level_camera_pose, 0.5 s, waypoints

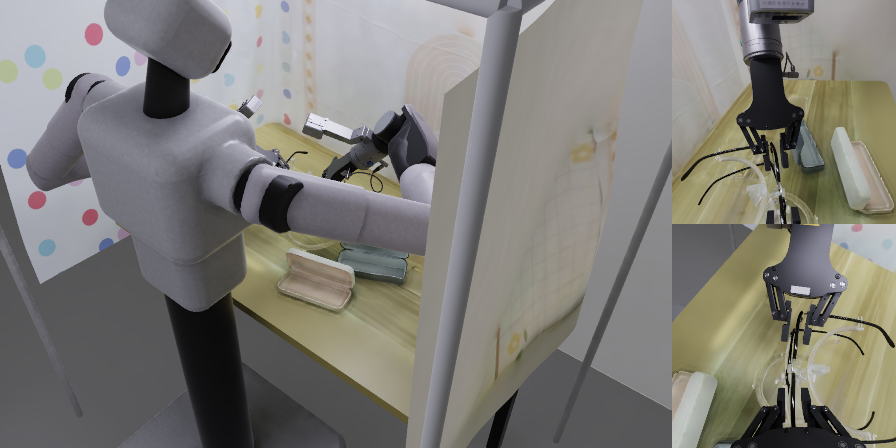R -38 885 1184, -61 74 28, 25 -16 95, 16. L -111 887 1208, 82 51 -26, -39 16 -91, 17. Camera 1060, 0 65 76, 100 0 0
R490721546439574528525484595016 L472722552582551474461516409017

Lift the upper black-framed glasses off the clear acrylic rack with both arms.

R490722546439574528525484596000 L473722552582551475462517409000
